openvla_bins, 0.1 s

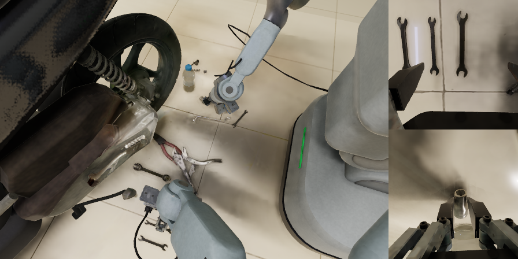R 50 -140 1131, -30 4 95, -80 54 -28, 19. L -103 289 823, -20 39 90, 31 -85 43, 101. Camera 956, 0 -46 -89

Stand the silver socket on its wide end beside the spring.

128 125 122 128 128 128 0 128 128 128 128 128 128 255
